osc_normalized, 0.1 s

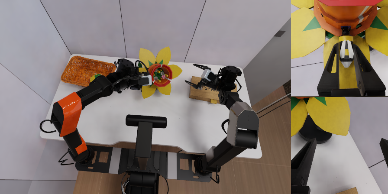R 400 -204 215, 52 83 -20, 81 -40 43, 88. L 354 35 232, 66 -49 -56, -70 -13 -70, 19. Camera -106 -4 889, 46 2 -89, 8 -100 1

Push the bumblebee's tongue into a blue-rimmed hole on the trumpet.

[0.000, 0.000, 0.000, 0.000, 0.000, 0.000, -0.83, 0.000, 0.000, -0.002, 0.000, 0.000, 0.000, 0.21]
